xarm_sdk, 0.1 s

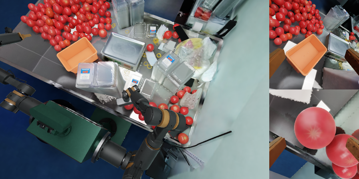R 301 -178 96, -1 -1 -100, 64 -77 0, 72. L 335 493 462, 79 -3 -62, 29 -87 41, 72. Camera 192 -302 1080, 23 13 -96, 45 -89 -1
right.set_servo_cartesian([301.2, -177.7, 96.1, 179.8, 0.6, 40.1])
right.set_gripper_position(850)
left.set_servo_cartesian([335.0, 492.7, 462.4, 146.4, -42.4, 42.7])
left.set_gripper_position(850)

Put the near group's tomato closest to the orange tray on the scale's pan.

right.set_servo_cartesian([299.9, -177.6, 72.9, 179.9, 0.3, 39.7])
left.set_servo_cartesian([334.8, 492.5, 462.4, 146.3, -42.3, 42.8])
